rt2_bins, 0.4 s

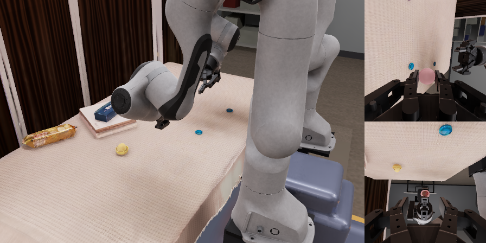R 386 -127 172, 0 93 -37, -100 0 -2, 52. L 383 50 154, 1 -86 -51, 1 -51 86, 29. Camera -123 952 715, 40 -77 -50, -89 -46 1

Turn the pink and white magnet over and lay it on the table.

0 115 95 113 73 128 128 99 120 128 111 185 128 128 255
